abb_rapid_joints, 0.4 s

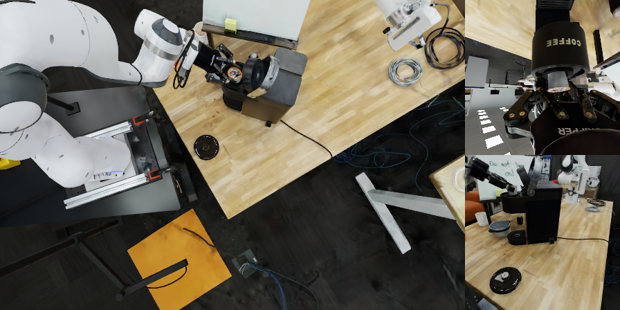R joints 26 10 -2 -135 -95 132 138, 578 108 302, 69 -50 -52, 58 81 0, 51. Camera 457 -221 1126, 2 7 -100, 95 -32 0
MoveAbsJ [26.3,10.0,-2.0,-135.2,-94.6,132.2,137.5], vmax, fine, tool0;
g_MoveTo 51.0;

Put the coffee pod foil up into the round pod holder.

MoveAbsJ [26.1,11.7,-2.1,-134.1,-95.4,132.6,138.7], vmax, fine, tool0;
g_MoveTo 11.3;
